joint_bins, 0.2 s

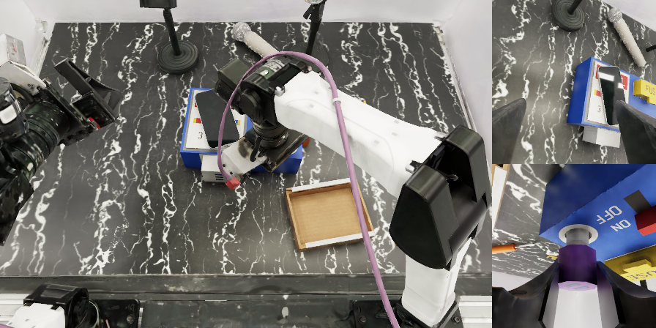R joints 43 117 101 -74 12 -88, 332 -86 122, 15 -15 -98, 75 66 1, 36. L joints -7 54 48 -17 -2 -30, 324 254 252, 92 -8 -38, 11 -88 46, 91. Camera -2 1 717, 42 0 -91, 0 -100 0

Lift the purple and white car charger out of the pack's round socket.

128 130 144 112 127 128 0 128 128 128 128 128 128 255
